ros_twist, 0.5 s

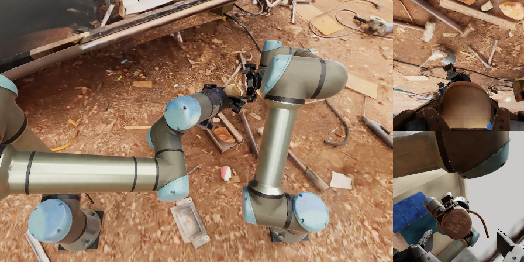R 435 -240 326, -67 55 50, 65 11 75, 88. L 364 -181 363, 64 -55 -53, 65 76 1, 63. Camera -126 -39 936, 52 -2 -86, -3 -100 0

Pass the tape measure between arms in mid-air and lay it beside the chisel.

right_twist: {linear: {x: 0.000, y: 0.000, z: 0.000}, angular: {x: 0.00, y: 0.00, z: 0.00}}
right_gripper: {position: 0.088}
left_twist: {linear: {x: -0.256, y: 0.262, z: -0.295}, angular: {x: 0.73, y: 0.61, z: -0.41}}
left_gripper: {position: 0.023}
